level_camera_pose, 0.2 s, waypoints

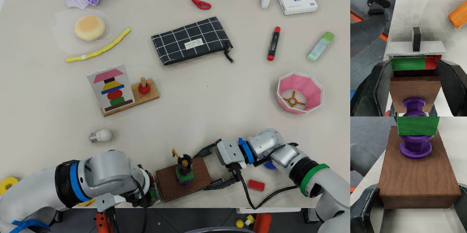R 62 652 168, -87 38 -32, -34 0 94, 70. L -61 631 124, 19 98 6, -32 0 95, 48. Camera 671, 0 90 44, 100 0 0
R516663292413538468466500594070 L485658281519598506468500595048

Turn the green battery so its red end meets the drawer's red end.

R516663292413538468466500594058 L485660282519598508469498595004
